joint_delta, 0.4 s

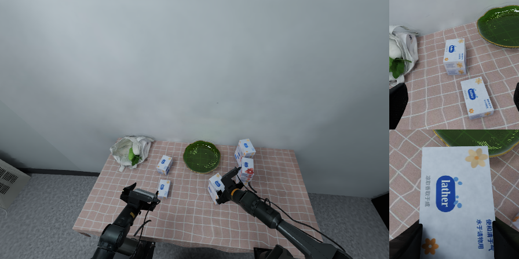R joints 42 73 -46 -14 32 13, 257 -95 172, 48 29 -83, 61 -79 7, 54. L joints -10 28 -23 1 28 6, 205 262 233, 86 -11 -50, -22 -96 -16, 100. Camera -43 29 962, 65 4 -76, 7 -100 1

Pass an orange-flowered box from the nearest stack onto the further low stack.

R438490463650495213459 L429647367497541578500
